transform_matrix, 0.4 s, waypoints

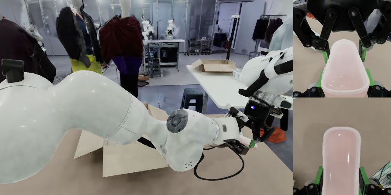R 410 -381 123, -10 19 -98, -89 -46 0, 60. L 390 -344 127, 38 -75 -54, -89 -46 0, 58. Camera -103 -29 558, 90 4 -43, 3 -100 -3
right matrix: 0.453 -0.886 -0.104 0.410 -0.865 -0.464 0.192 -0.381 -0.218 0.003 -0.976 0.123; gripper: 0.060
left matrix: 0.252 -0.889 0.383 0.390 -0.482 -0.458 -0.747 -0.344 0.839 0.003 -0.544 0.127; gripper: 0.058

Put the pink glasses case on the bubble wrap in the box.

right matrix: 0.451 -0.886 -0.103 0.410 -0.866 -0.463 0.190 -0.380 -0.216 0.003 -0.976 0.122; gripper: 0.020
left matrix: 0.250 -0.888 0.386 0.391 -0.481 -0.460 -0.746 -0.343 0.840 0.001 -0.542 0.129; gripper: 0.083
